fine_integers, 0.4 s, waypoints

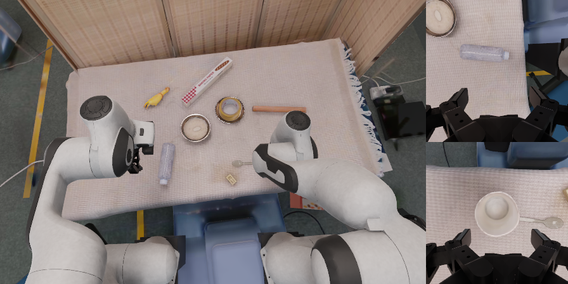R 359 -224 121, -2 1 -100, -10 99 2, 85. L 325 252 302, -4 -1 -100, -100 -1 4, 85. Camera 75 6 1138, 32 1 -95, -3 -100 -2
35897,-22418,12108,1637,-31135,-246,8491,32474,25220,30177,22058,-21892,-259,8493

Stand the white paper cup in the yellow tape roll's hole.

33796,-23141,5907,1354,-31410,-34,8482,32470,25220,30174,22057,-21891,-260,8494
